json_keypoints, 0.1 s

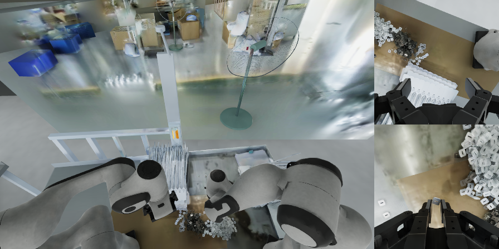R 258 -77 49, 1 0 -100, -98 21 -1, 14. L 128 168 314, -2 2 -100, -45 89 3, 85. Camera -113 26 1083, 70 5 -71, 4 -100 -3
{"right": {"points": [257.2, -77.1, 169.0, 274.6, -80.5, 49.1, 241.3, -73.3, 48.9]}, "left": {"points": [130.1, 165.7, 434.1, 104.1, 214.9, 315.5, 151.4, 121.2, 312.8]}}

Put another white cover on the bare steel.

{"right": {"points": [289.4, -88.1, 168.1, 299.2, -89.8, 48.1, 279.5, -86.6, 48.1]}, "left": {"points": [130.2, 165.8, 434.1, 104.3, 215.0, 315.5, 151.5, 121.4, 312.7]}}
